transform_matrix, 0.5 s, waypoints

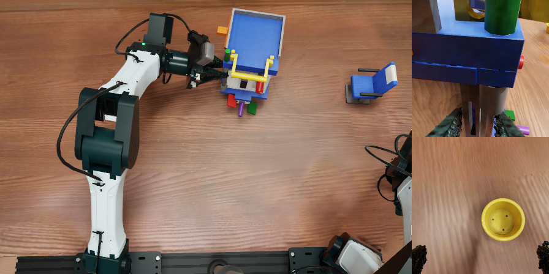R 149 -451 96, -7 -62 -78, -98 21 -8, 81. L 455 -11 134, -7 -97 -24, -100 7 -1, 22. Camera 18 46 899, 33 -1 -95, -3 -100 0
right matrix: -0.211 -0.975 -0.066 0.149 -0.754 0.206 -0.624 -0.451 0.622 -0.082 -0.779 0.096; gripper: 0.081
left matrix: -0.024 -0.997 -0.067 0.455 -0.238 0.071 -0.969 -0.011 0.971 -0.008 -0.240 0.134; gripper: 0.022

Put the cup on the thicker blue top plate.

right matrix: -0.199 -0.968 -0.156 0.131 -0.753 0.253 -0.608 -0.456 0.628 -0.003 -0.778 0.084; gripper: 0.082
left gripper: 0.020
